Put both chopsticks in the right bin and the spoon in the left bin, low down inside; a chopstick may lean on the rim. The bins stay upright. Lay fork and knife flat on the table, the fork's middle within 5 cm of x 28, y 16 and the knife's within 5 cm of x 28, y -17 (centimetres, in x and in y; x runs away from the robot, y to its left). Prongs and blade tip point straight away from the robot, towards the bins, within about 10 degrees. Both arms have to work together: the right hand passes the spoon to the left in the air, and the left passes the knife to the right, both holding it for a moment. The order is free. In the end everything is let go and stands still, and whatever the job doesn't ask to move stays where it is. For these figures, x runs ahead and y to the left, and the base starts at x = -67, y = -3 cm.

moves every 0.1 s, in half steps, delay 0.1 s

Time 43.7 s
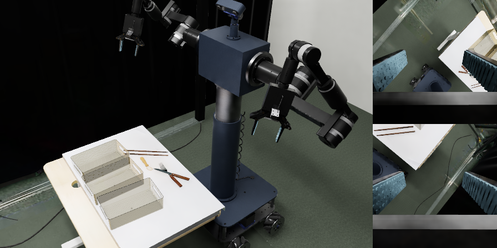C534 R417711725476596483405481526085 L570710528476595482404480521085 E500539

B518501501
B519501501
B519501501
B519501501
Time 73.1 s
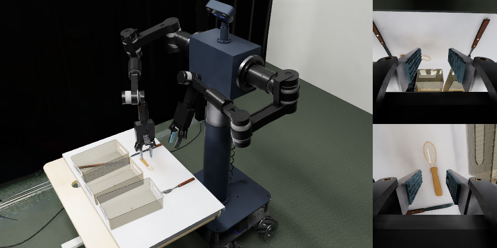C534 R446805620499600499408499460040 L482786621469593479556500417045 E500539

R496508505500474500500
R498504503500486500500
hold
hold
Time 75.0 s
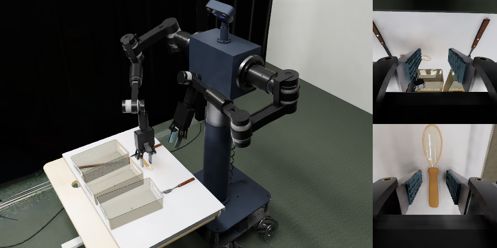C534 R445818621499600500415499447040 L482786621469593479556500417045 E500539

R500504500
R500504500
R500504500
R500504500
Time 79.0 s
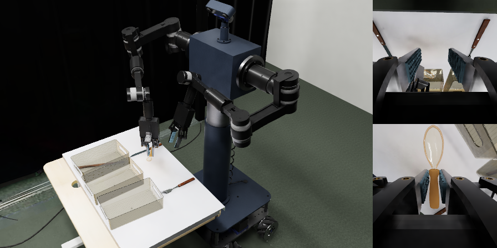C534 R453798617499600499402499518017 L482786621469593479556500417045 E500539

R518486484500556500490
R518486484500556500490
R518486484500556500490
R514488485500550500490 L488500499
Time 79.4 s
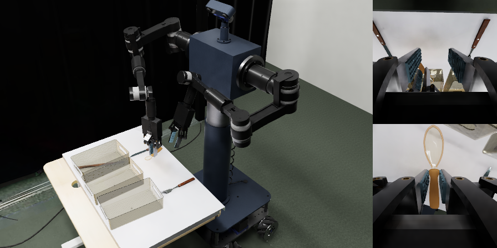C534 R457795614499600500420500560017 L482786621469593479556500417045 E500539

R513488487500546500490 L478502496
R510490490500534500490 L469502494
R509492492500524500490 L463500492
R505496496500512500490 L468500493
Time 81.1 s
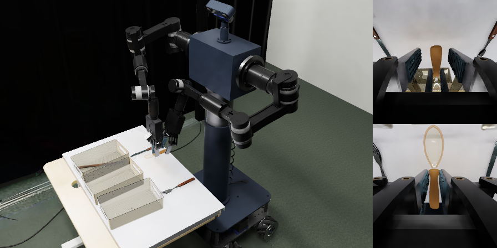C534 R460793611499600500445500584017 L470794618468593480553500415045 E500539

hold
hold
L500500497500498500460
L498500499500500500460
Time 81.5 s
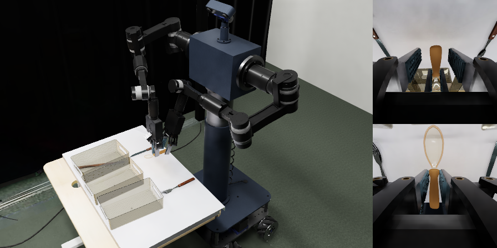C534 R460793611499600500445500584017 L470794618468593480553500415039 E500539

L500500500500500500468
L502500501500500500483
L500500500500500500483
L498500499500500500483
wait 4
R500500500500500500529
R500500500500500500529
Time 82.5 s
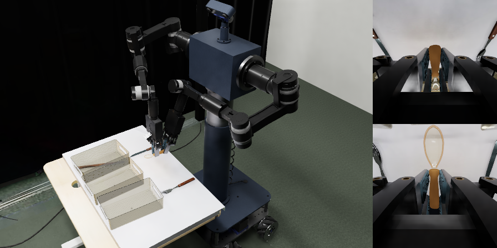C534 R460793611499600500445500584017 L470794618468593480553500415018 E500539

R500500500500500500526
R500500500500500500508
hold
hold
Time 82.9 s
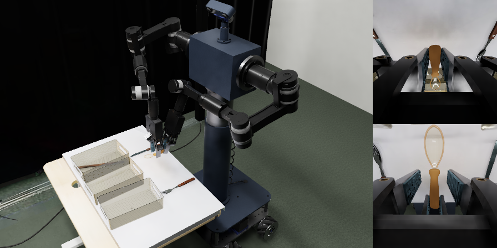C534 R460793611499600500445500584043 L470794618468593480553500415018 E500539

hold
R500474500
R499448502
R476452534
R453466567
R440478580 L511498483
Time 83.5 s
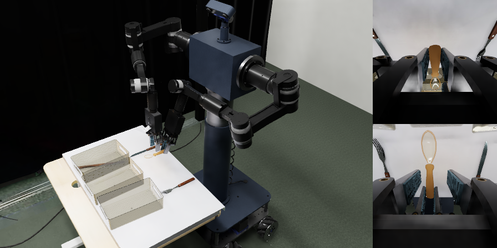C534 R458784616500600500444500583043 L470794618468593480553500415018 E500539

R439486582 L521496466
R439490584 L519496436
R441490586 L515494415
R439490584 L485494402
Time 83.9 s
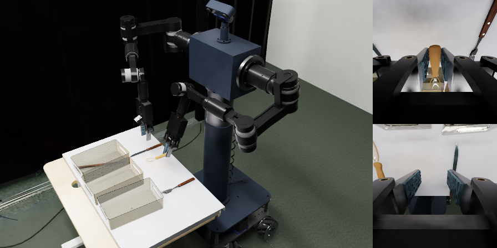C534 R445781634499600500444500583043 L473794608468593480553500415018 E500539

R439490584 L458498398
R450490570 L446498397
R461492556 L444498400
R481496528 L444498400502500501490
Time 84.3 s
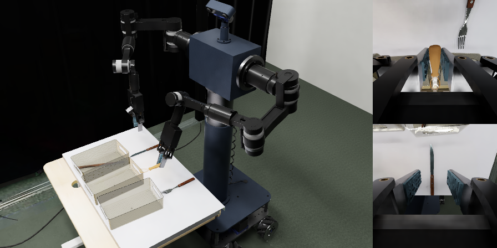C534 R434779650499600500445500583043 L465793587468593480552499415018 E500539

R495500506 L444498400
L443498400
L442498402
L442498402500500500490
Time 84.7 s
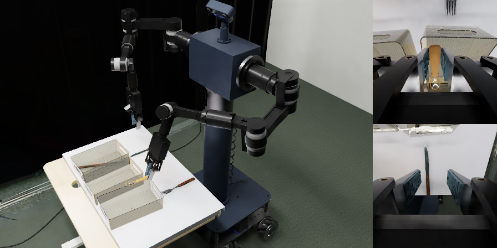C534 R432779653499600500446500584043 L452793565468593481551500414018 E500539

L444500403
L460532431
L475564460
L491578485
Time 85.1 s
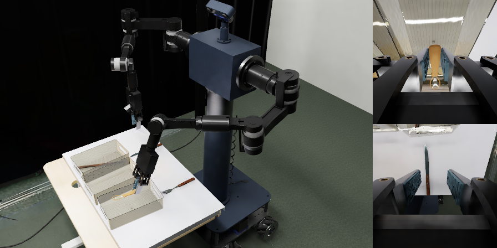C534 R432779653499600500446500584043 L441797547467592480551500414018 E500539

L499582502
L500564503
L500544503
L500528500
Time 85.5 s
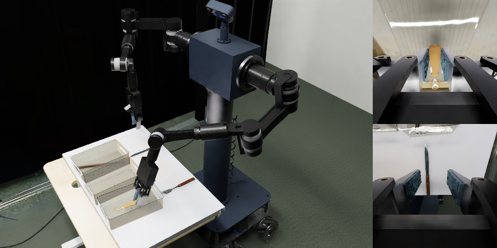C534 R432779653499600500446500584043 L441812547468593481551500414018 E500539

L500518500
L502508501
hold
hold
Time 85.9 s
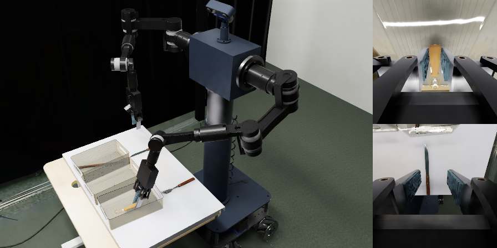C534 R432779653499600500446500584043 L441815547468593481551500414018 E500539

hold
L500500500500500500517
L500500500500500500517
L499500502500500500515
L498500499500500500505
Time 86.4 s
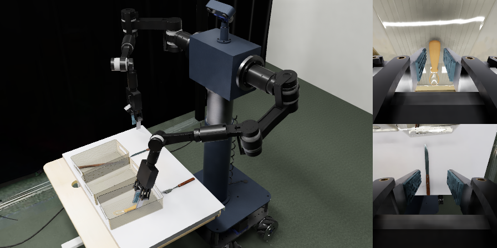C534 R432779653499600500446500584043 L441815547468593481551500414031 E500539

hold
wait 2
L506476505
L511452509
L518430509
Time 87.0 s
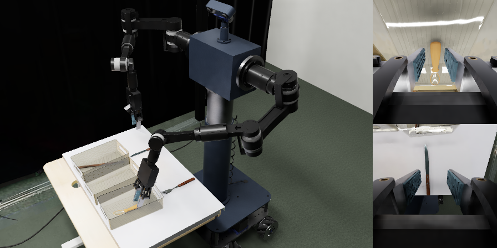C534 R432779653499600500446500584043 L442812548468593481551500414033 E500539

L524416511
L524410511
L523410513
L518426509
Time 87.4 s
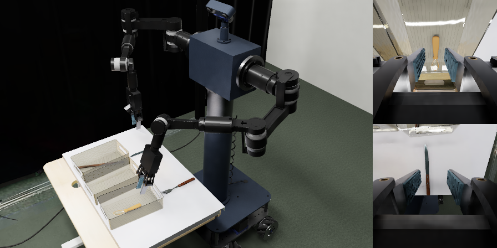C534 R432779653499600500446500584043 L447794551468593481551500414033 E500539

L515440507
L508470503
L500494500
hold
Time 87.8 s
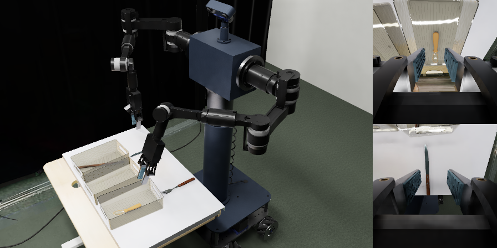C534 R432779653499600500446500584043 L448783552467592480551500414033 E500539

hold
hold
hold
hold
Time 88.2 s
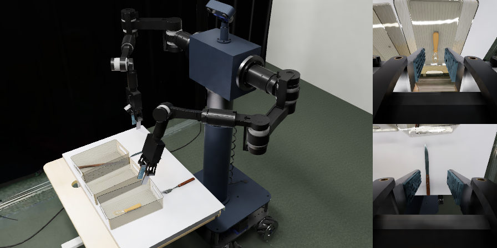C534 R432779653499600500446500584043 L448783552467592480551500414033 E500539

hold
hold
hold
hold
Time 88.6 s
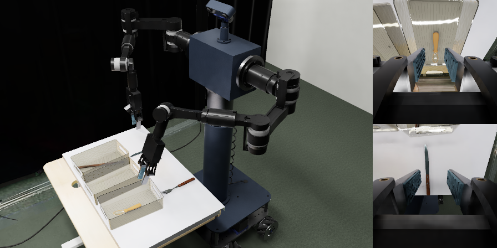C534 R432779653499600500446500584043 L448783552467592481551500414033 E500539

hold
hold
hold
hold
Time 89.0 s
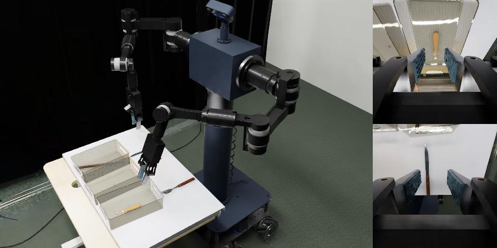C534 R432779653499600500446500584043 L448783552467592481551500414033 E500539

done
